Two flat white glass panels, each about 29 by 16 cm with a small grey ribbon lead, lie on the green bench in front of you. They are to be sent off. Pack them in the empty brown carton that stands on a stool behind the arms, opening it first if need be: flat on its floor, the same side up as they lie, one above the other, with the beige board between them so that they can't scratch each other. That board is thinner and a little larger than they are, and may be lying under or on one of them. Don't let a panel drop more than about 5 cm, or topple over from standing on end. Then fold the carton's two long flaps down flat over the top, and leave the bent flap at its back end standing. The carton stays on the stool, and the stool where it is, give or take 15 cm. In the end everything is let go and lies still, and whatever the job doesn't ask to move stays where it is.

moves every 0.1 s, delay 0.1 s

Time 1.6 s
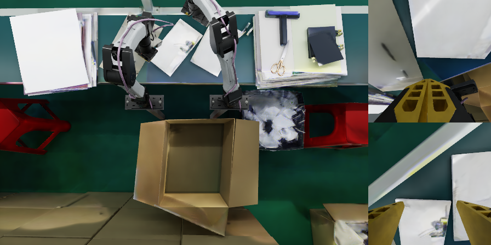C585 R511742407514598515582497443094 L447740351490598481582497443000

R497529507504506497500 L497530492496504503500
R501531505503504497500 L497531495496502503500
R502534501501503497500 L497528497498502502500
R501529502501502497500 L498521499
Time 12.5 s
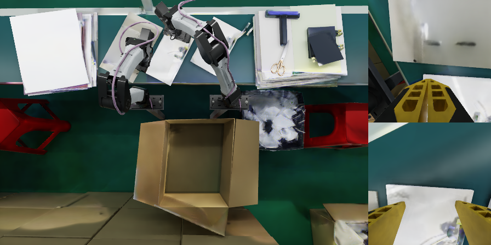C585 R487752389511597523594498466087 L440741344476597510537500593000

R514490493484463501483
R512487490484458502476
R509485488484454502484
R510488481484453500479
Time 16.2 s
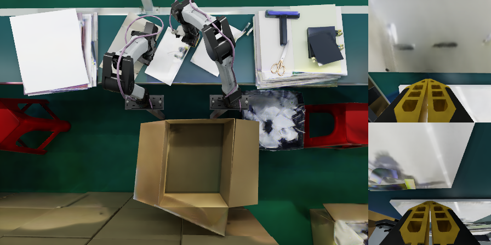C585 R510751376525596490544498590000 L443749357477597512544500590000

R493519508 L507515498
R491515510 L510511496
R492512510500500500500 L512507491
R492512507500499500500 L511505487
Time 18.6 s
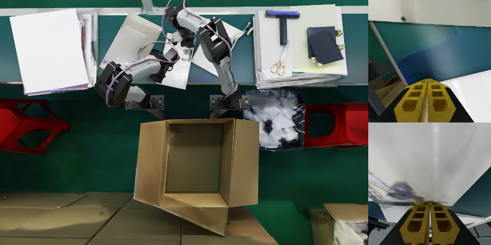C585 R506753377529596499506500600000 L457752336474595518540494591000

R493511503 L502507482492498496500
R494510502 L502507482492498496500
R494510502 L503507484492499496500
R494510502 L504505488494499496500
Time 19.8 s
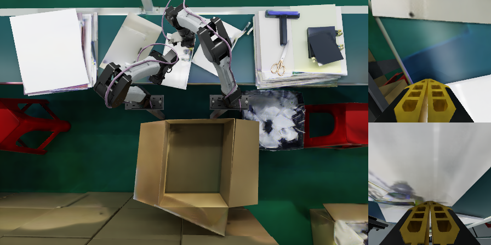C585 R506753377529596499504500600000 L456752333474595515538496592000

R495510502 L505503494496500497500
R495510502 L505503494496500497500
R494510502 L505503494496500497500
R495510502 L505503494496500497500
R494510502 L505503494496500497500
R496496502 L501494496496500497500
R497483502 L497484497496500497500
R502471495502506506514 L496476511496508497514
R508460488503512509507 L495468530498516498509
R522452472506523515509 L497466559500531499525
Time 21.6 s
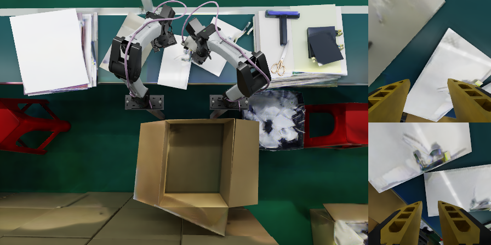C585 R513736350495599510553494585029 L471741373501599511594495533070

R483509468509500480500 L544494572513536505512
R487511467514497477506 L534493562512529505513
R490509468518495477500 L526493553512524505507
R492503470525493480507 L513499539510516506506
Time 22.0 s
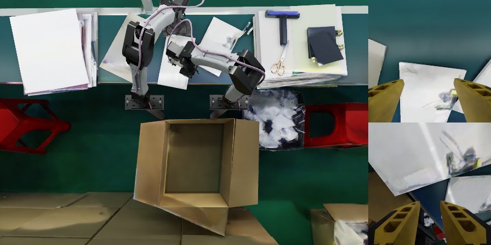C585 R502741335507598516541482590036 L488742390508598516600492498090

R494499471528492483505 L504506530509510506500
R495495473531491487507 L497517523508505506500
R496492476532491491505 L495523521508502505500
R498488482530491495505 L494523518508501505500
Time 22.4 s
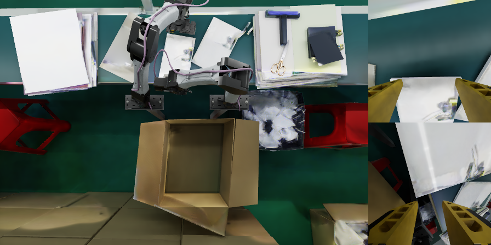C585 R495745320515591539520459589045 L492746394510598516599493486094

R499485487528492498500 L492522515508500505500
R500483496524495500500 L492514511508500505500
R501483500521496500500 L490510504507499505500
R503483507517499499500 L488507496506498505500
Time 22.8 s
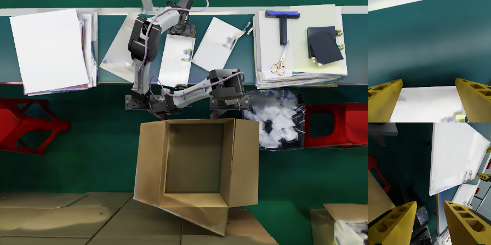C585 R492746310508582557509442581048 L492752395510598519598493484094

R504483511513501499500 L486507488504497505500
R505483514511502499500 L484507483502496505500
R504483513510501499500 L481507479499495506500
R504484513509501498500 L478507477498494506500
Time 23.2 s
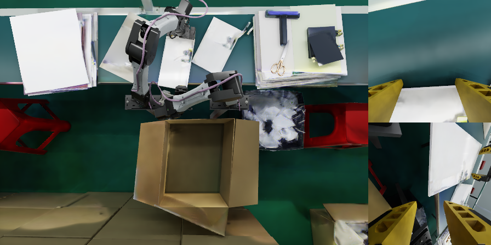C585 R492745310507579562509438578048 L491752392511596526598493482094

R505484512508501498500 L477507477497493506500
R504486510507501498500 L479508482497493507500
R503489508505500498500 L482507488497494507500
R503492506504500498500 L484507493497494507500
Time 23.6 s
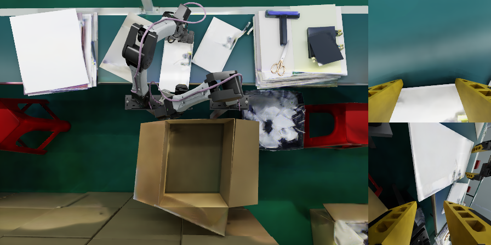C585 R492743311508575566509434575048 L490752388511596526598493484094

R502496503 L484507493497495507500
R501498501 L484507493497495507500
L484507493497495507500
L485501499497496507500
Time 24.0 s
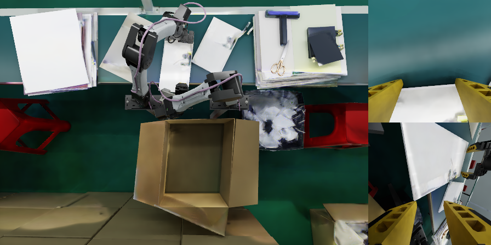C585 R493741313509573568507431572048 L490752387511596526599493485094

L487495504497496506500
L485483506498498505500
L485472513500499503500
L481460517503500502500
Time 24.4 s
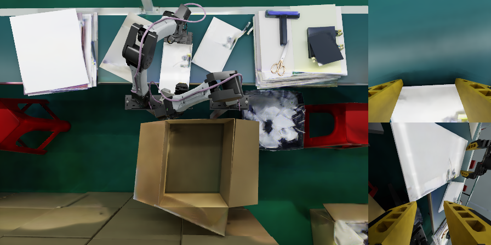C585 R493741313509573568507431572048 L487752384506598520599497489094

L480450519506501500500
L488454521509503498500
L497460524512503497500
L504470525512504497500
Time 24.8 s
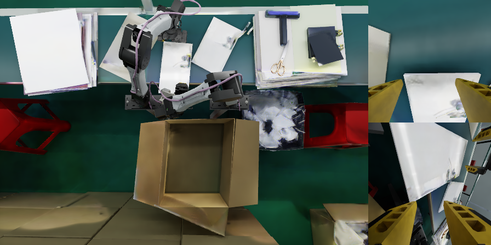C585 R493741313509573568507431572048 L479745382502599513600499492094

L506476526512503497500
L507476528512503497500
L507476529513503496500
L506479526512502497500
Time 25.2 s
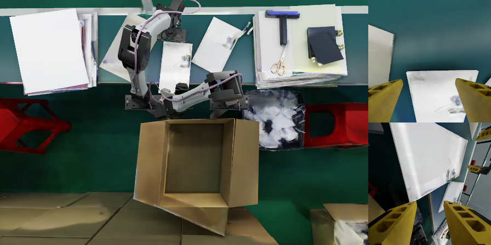C585 R493741313509573568507431572048 L480743383502599514600499490094

L503486518509501498500
L501492511506501499500
L500496507504500500500
L499498504
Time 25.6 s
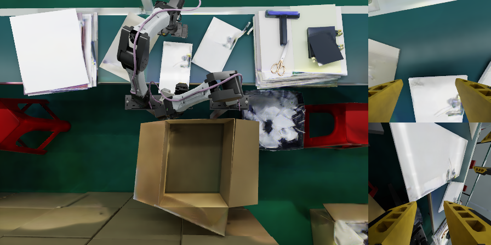C585 R493741313509573568507431572048 L481739388505598522599497488094

L499499502
hold
hold
hold
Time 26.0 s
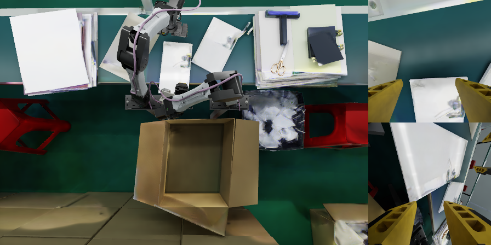C585 R493741312509573568507432573048 L481739389505597523599498488094

R497505495498499500505 L472496501499490500500
R494509490497499501505 L444492502499480500500
R489516489 L420491501499472500500
R487521491500498500500 L413495495497469501500
R485525495503499500500 L416504488495469501500
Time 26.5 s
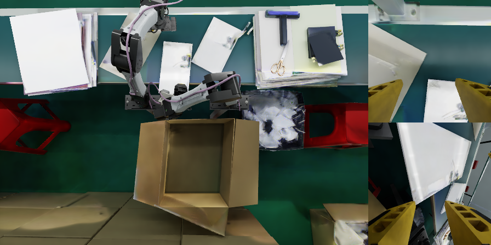C585 R491744311508574566507433574053 L463734393501596528600497509094

R484526499505499500500 L420509486494469500500
R487522510509499501500 L420514483494468499500
R491517521513499501500 L421514483495468499500
R496512530515499501500 L422515483496467499500
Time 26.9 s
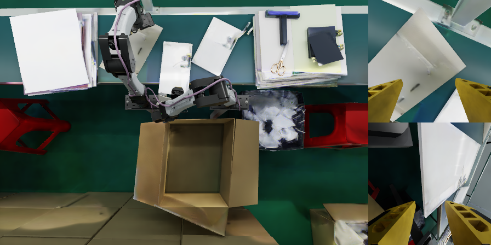C585 R487753310510572569505431572053 L434733391491596525590497543094

R501511535517499500500 L423514484496467499500
R504498528517499499491 L425516486496468499500
R503484519517498498491 L427517490496469499500
R503474511516497498484 L439517493496474498500
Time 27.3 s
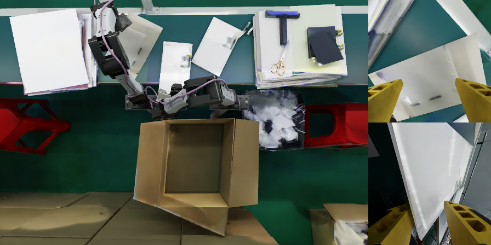C585 R486755318509564576508423563047 L406734387483596521569496573094

R503467510517498497488 L450516494496478498500
R503461509519497496483 L469519494496484497500
R503457509520497496488 L482523495495489497500
R505456510521497495483 L494535495495494497500
